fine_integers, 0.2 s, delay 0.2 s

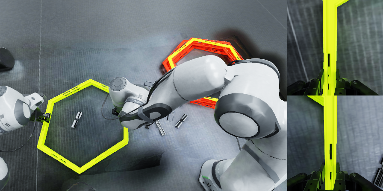R 452 30 54, -1 1 -100, -28 -96 -1, 24. L 595 481 36, 0 1 -100, -28 -96 -1, 24. Camera 122 43 925, 43 -16 -89, -35 -94 0
45167,3025,5422,-30996,4503,257,2359,59547,48143,3603,-30988,4390,66,2417

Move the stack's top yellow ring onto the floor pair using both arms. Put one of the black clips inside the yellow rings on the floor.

45456,3286,2907,-31030,4779,-51,0,59674,48294,2820,-31000,4803,56,5
